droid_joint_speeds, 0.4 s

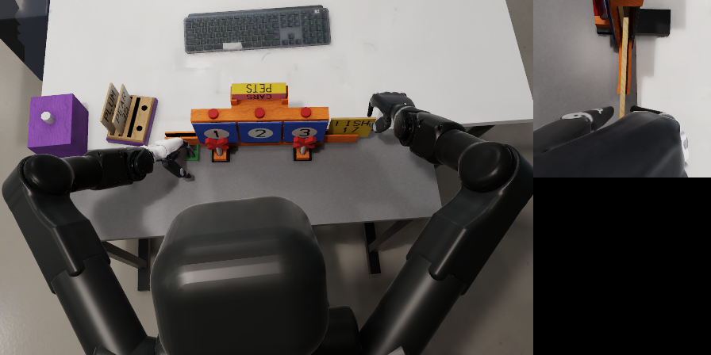R joints -97 -57 134 8 59 11 -11, 523 -276 127, -3 36 -93, 100 3 -2, 18, tips -22 94 166, -23 135 174, -27 102 120, -46 104 116, -64 103 111. L joints -89 41 -131 4 -60 7 16, 448 174 35, -27 -46 -84, 96 -7 -27, 55, tips -6 81 167, -6 152 177, 7 100 122, 26 105 118, 44 108 116. Camera 55 -34 1146, 31 1 -95, -2 -100 -2

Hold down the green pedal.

[0.10, -0.22, -0.06, 0.06, 0.12, -0.21, 0.00, 0.85, 0.000, 0.000, 0.000, 0.000, 0.000, 0.000, 0.000, 0.000, 0.000, 0.000, 0.000, 0.000, 0.000, 0.000, 0.000, 0.00, 0.00, 0.00, 0.00, 0.00, 0.00, 0.00, 0.35, 0.000, 0.000, 0.000, 0.000, 0.000, 0.000, 0.000, 0.000, 0.000, 0.000, 0.000, 0.000, 0.000, 0.000, 0.000]
